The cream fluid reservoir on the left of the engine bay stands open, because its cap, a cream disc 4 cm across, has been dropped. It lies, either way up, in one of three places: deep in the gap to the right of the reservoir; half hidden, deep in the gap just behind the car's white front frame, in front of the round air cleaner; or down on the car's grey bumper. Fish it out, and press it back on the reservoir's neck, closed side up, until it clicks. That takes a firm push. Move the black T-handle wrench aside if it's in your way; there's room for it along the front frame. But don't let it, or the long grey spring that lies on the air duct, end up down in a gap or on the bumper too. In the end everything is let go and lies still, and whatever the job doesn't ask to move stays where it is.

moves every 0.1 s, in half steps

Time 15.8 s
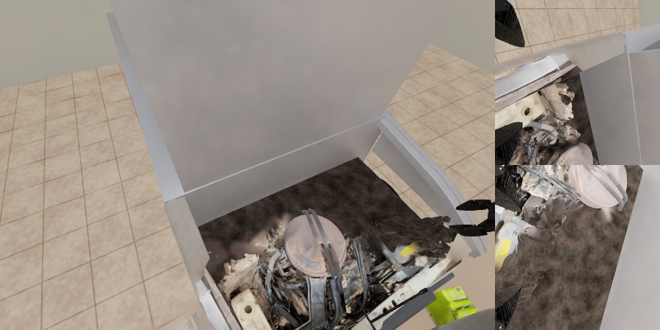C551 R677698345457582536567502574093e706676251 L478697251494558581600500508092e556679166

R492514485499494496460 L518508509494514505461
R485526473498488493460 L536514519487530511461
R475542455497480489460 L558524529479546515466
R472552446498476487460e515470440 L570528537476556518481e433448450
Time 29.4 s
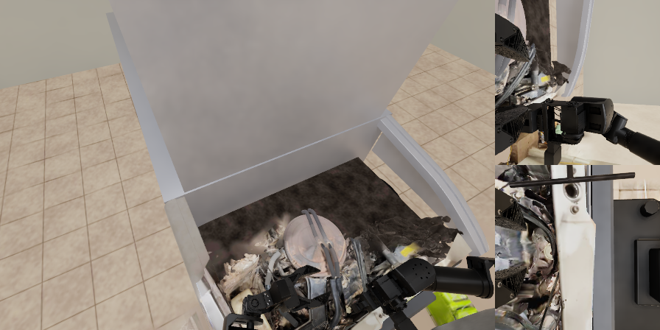C551 R607771288501600500410501457047e686683285 L561708297594518531531500405059e502669196

R498506499
R498506499
R499506502
R499506502
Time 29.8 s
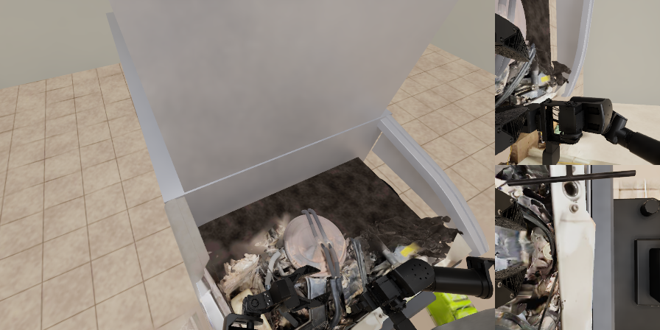C551 R607772288501600500410501457047e686684285 L561708297594518531531500405059e502669196

R499506502
R498506499
R498506499
R498506501
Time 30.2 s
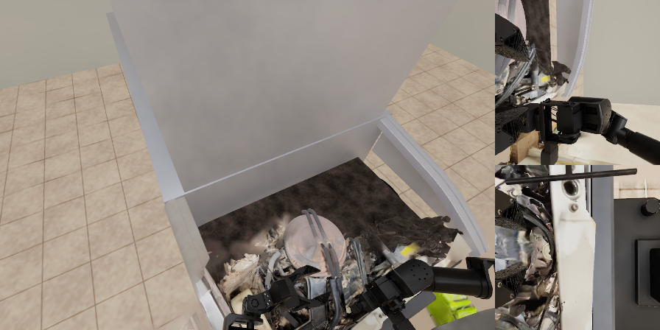C551 R608773288501600500410501457047e685684285 L561708297594518531531500405059e502669196

R498506501
R498506501
R498506499
R500506500
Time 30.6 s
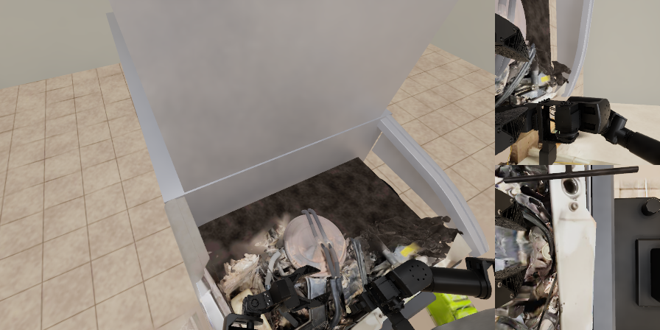C551 R607774288501600500410501457047e685684285 L561708297594518531531500405059e502669196

R500506500
R499506502
R498506499
R498504501
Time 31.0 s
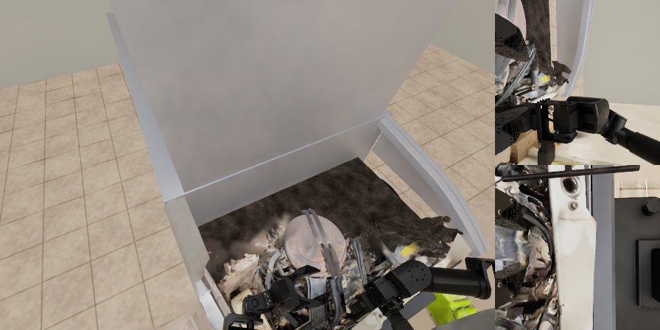C551 R608775288502600500410502457047e685684285 L561708297594518531531500405059e502669196

R498506499
R498506501
R498506499
R499506502
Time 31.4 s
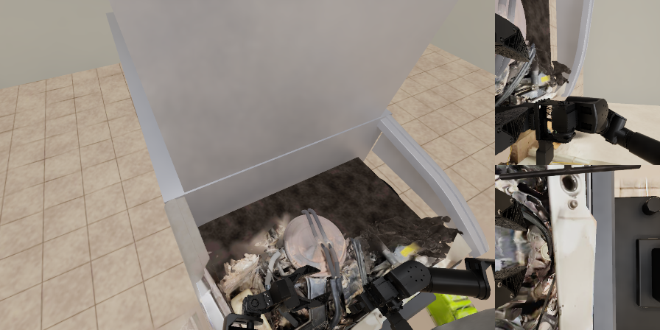C551 R607777288501600500410501457047e684684285 L561708297594518531531500405059e502669196

R500506500
R498506501
R498506499
R498506501
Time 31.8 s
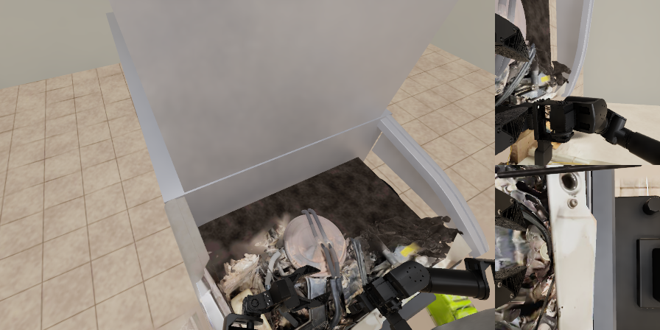C551 R607778288501600500410501457047e684684285 L561708297594518531531500405059e502669196

R500506500
R499506502
R500506500
R498506499
